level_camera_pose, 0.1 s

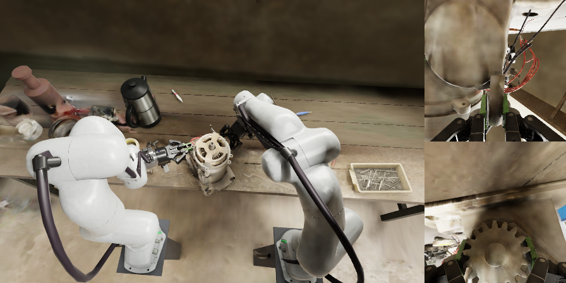R 50 1069 532, -62 66 -44, 47 -14 -87, 75. L -111 984 488, 92 13 36, -37 8 93, 20. Camera 1154, 0 88 47, 100 0 0
R513767383438566456547486413075 L472746372592513536463508593020

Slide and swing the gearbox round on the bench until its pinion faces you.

R514763377438564455542479412035 L475742378593514534465506594000
